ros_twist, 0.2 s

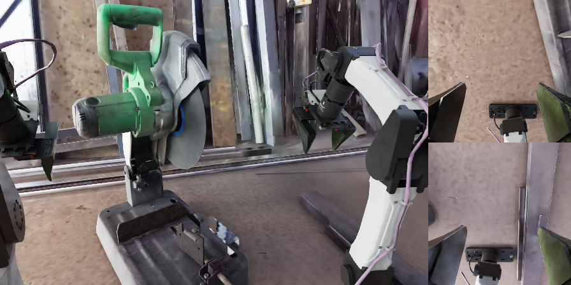R 279 -358 304, 46 -1 -89, -2 -100 0, 87. L 274 355 311, 49 1 -87, -1 -100 -1, 87. Camera -321 118 577, 90 -26 -35, -27 -96 1

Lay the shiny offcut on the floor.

right_twist: {linear: {x: -0.016, y: 0.052, z: -0.021}, angular: {x: -0.01, y: -0.03, z: 0.06}}
right_gripper: {position: 0.063}
left_twist: {linear: {x: 0.000, y: 0.000, z: 0.000}, angular: {x: 0.00, y: 0.00, z: 0.00}}
left_gripper: {position: 0.087}
